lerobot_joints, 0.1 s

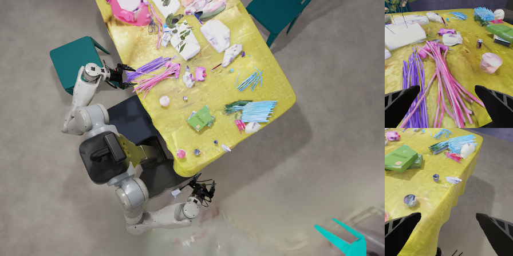R joints -118 -61 136 -129 -3 46 72, 325 -343 164, 65 33 -69, 52 -85 8, 82. L joints 131 -75 -151 -121 -9 30 -72, 244 408 131, 74 -32 -59, -37 -93 3, 82. Camera 324 -162 1429, 6 9 -99, 87 -49 1
{"right_j1.pos": -118.4, "right_j2.pos": -61.2, "right_j3.pos": 135.5, "right_j4.pos": -128.7, "right_j5.pos": -3.3, "right_j6.pos": 46.2, "right_j7.pos": 71.7, "right_grip.pos": 100, "left_j1.pos": 131.4, "left_j2.pos": -75.2, "left_j3.pos": -150.8, "left_j4.pos": -121.4, "left_j5.pos": -9.3, "left_j6.pos": 29.5, "left_j7.pos": -72.2, "left_grip.pos": 100}

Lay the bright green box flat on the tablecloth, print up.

{"right_j1.pos": -113.1, "right_j2.pos": -59.8, "right_j3.pos": 122.9, "right_j4.pos": -128.2, "right_j5.pos": -11.3, "right_j6.pos": 45.7, "right_j7.pos": 69.5, "right_grip.pos": 100, "left_j1.pos": 131.4, "left_j2.pos": -75.2, "left_j3.pos": -150.8, "left_j4.pos": -121.4, "left_j5.pos": -9.3, "left_j6.pos": 29.5, "left_j7.pos": -72.2, "left_grip.pos": 100}
